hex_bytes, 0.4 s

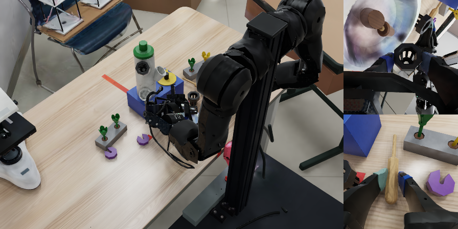R 113 1101 1118, -70 51 50, 58 1 82, 16. L 48 1054 962, 47 61 63, -4 -70 71, 40. Camera 1126, 0 74 67, 100 0 0

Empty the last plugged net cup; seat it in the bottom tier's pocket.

7BB805816800800800FFF800800800800800800FFF
